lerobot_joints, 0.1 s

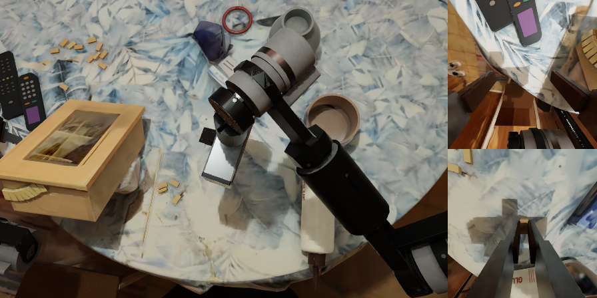R joints 166 -110 -128 -49 39 114 -26, 489 8 69, 2 6 -100, 97 -25 0, 9. L joints -126 -90 101 -112 -13 147 -21, 477 468 95, -2 -1 -100, 2 -100 1, 74. Camera 370 -47 743, 18 10 -98, 9 -99 -9
{"right_j1.pos": 165.6, "right_j2.pos": -110.4, "right_j3.pos": -128.0, "right_j4.pos": -49.4, "right_j5.pos": 38.5, "right_j6.pos": 114.4, "right_j7.pos": -25.7, "right_grip.pos": 12, "left_j1.pos": -126.3, "left_j2.pos": -90.3, "left_j3.pos": 100.9, "left_j4.pos": -111.6, "left_j5.pos": -13.0, "left_j6.pos": 147.5, "left_j7.pos": -21.1, "left_grip.pos": 100}

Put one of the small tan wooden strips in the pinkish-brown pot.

{"right_j1.pos": 165.6, "right_j2.pos": -105.6, "right_j3.pos": -123.6, "right_j4.pos": -52.6, "right_j5.pos": 35.8, "right_j6.pos": 119.7, "right_j7.pos": -30.5, "right_grip.pos": 0, "left_j1.pos": -126.3, "left_j2.pos": -90.3, "left_j3.pos": 100.9, "left_j4.pos": -111.6, "left_j5.pos": -13.0, "left_j6.pos": 147.5, "left_j7.pos": -21.1, "left_grip.pos": 100}
